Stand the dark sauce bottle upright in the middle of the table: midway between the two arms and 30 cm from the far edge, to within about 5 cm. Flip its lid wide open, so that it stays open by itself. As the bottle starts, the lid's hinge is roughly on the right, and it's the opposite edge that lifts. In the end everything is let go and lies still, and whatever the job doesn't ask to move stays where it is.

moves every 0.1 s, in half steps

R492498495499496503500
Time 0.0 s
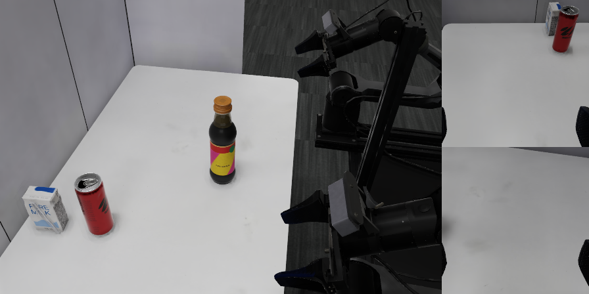C540 R553628483412547509507493600100 L523621335414548517519500598100

R482496490499490503500
R460492475498480508500
R438488463496470512500
R416488434494456517500
R402488410492448521500
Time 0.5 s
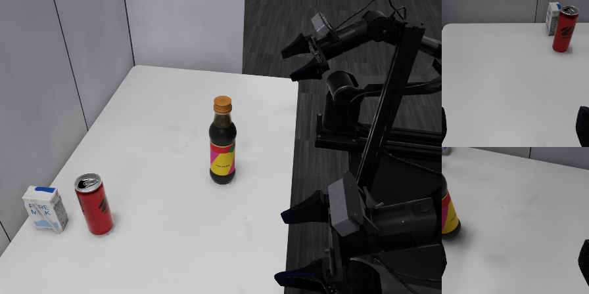C540 R543628475410543490487496599100 L523621335414548517519500598100

R399492386488444523500
R405494373486446527500
R424498380487456524500
R440498392488466523500
R459498424491478517500
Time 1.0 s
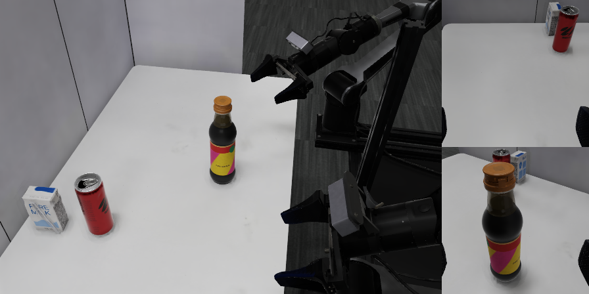C540 R527629451415529456454501589100 L523621335414548517519500598100

R474496448494486513500
R485496474495494508500
R492496486499496505500
R496498493
R497500495
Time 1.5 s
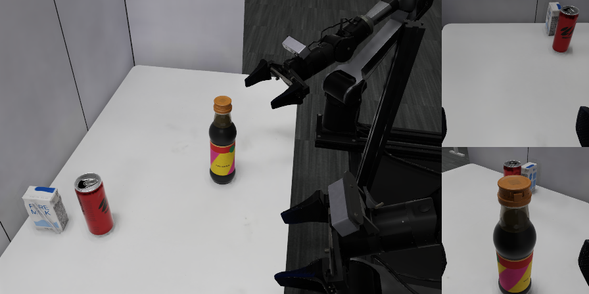C540 R524629447416525452451501587100 L523621335414548517519500598100

hold
hold
hold
hold
hold
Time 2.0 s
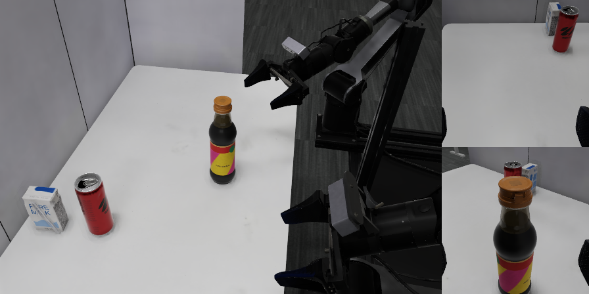C540 R524629446416525452451500587100 L523621335414548517519500598100

hold
hold
R496512498501502497500
R492524495502506496500
R480556486503516493500
R470582481506526490500
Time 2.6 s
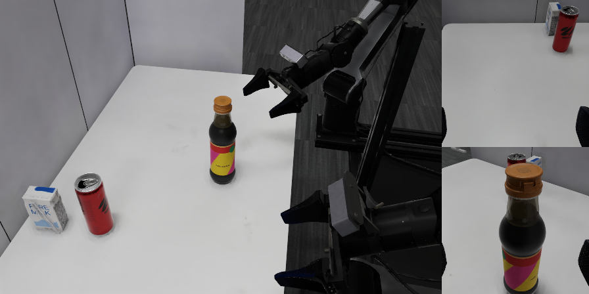C540 R523635443416528453452502587100 L523621335414548517519500598100

R451598480508540490500
R438596479507546491500
R428576478501550497500
R422560475496550500500
R422540479495546503500
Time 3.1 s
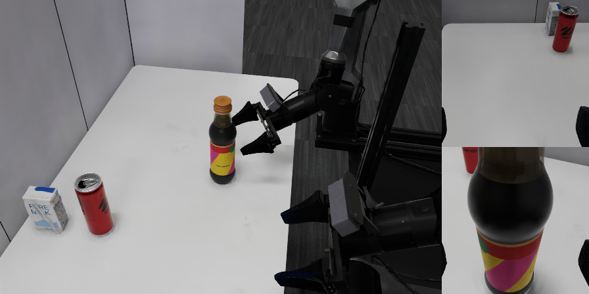C540 R510655438409536482480498598100 L523621335414548517519500598100

R428532485497542502500
R444522492497534502500
R455516499498526501500
R474506504498516501500
R485500506500510500500
